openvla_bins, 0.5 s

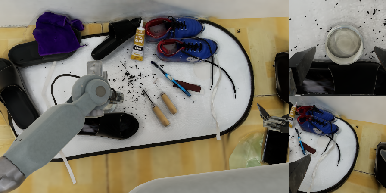R 359 2 1000, -29 -61 74, 93 -35 8, 101. L -132 10 1179, -1 7 100, 100 -3 1, 84. Camera 1203, 0 -25 -97

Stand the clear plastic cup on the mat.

128 128 128 128 128 128 255 130 134 151 128 129 127 210
